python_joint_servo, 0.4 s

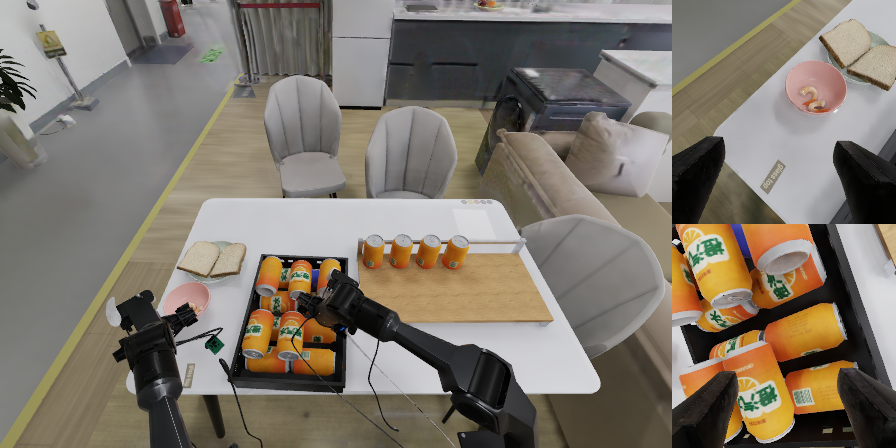R joints 59 116 -109 -11 62 85, 306 114 170, 35 26 -90, -35 -85 -38, 73. L joints 35 62 -50 5 42 -10, 241 464 229, 50 43 -75, 65 -76 -1, 83. Camera -82 75 895, 70 0 -71, 1 -100 1
right.servo_j([1.024, 2.022, -1.899, -0.188, 1.080, 1.479])
right.gripper.move(0.073)
left.servo_j([0.615, 1.085, -0.871, 0.095, 0.731, -0.175])
left.gripper.move(0.083)

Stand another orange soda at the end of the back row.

right.servo_j([1.188, 2.089, -1.922, -0.467, 1.038, 1.539])
right.gripper.move(0.072)
